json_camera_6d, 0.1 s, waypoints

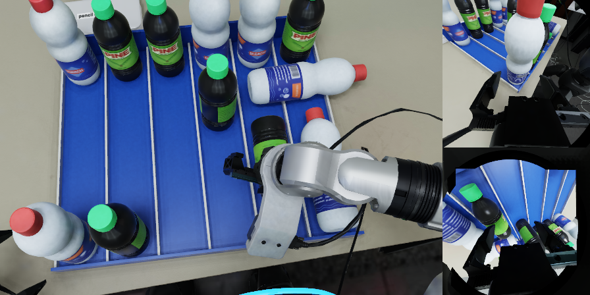R 51 39 580, -27 9 96, -94 -24 -24, 82. L -273 155 533, 72 -39 57, 62 73 -28, 82. Camera 675, 0 -36 -93
{"right": {"position": [0.051, 0.039, 0.580], "rotation": [-0.206, 0.967, -0.152, -0.941, -0.238, -0.241], "gripper": 0.082}, "left": {"position": [-0.273, 0.155, 0.533], "rotation": [0.308, -0.562, -0.767, 0.623, 0.729, -0.284], "gripper": 0.082}}

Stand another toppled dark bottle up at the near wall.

{"right": {"position": [0.087, 0.018, 0.598], "rotation": [0.069, 0.997, 0.031, -0.995, 0.071, -0.077], "gripper": 0.082}, "left": {"position": [-0.274, 0.154, 0.533], "rotation": [0.304, -0.575, -0.760, 0.628, 0.721, -0.294], "gripper": 0.083}}
